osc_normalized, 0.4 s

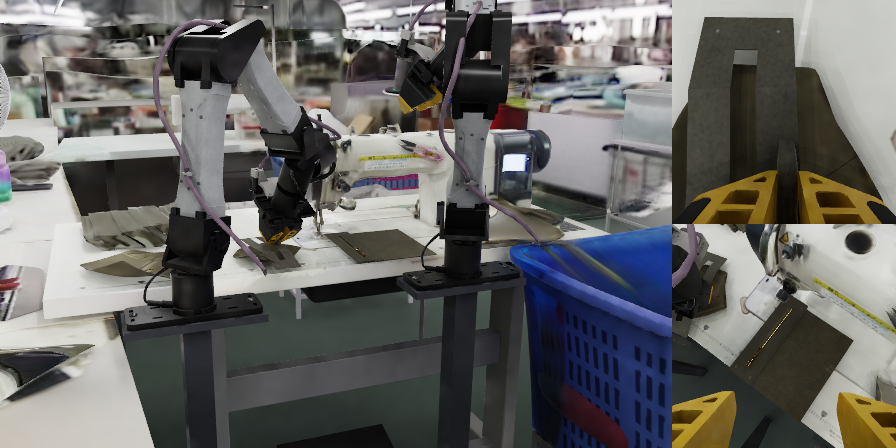R 202 -228 295, 54 38 -75, 57 -82 0, 50. L 270 32 41, 50 14 -85, 24 -97 -1, 9. Camera -964 352 418, 91 -33 -27, -34 -94 0

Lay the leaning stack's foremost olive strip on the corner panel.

[0.000, 0.000, 0.000, 0.000, 0.000, 0.000, -0.07, -0.003, -0.008, -0.001, 0.003, 0.006, 0.001, 0.41]
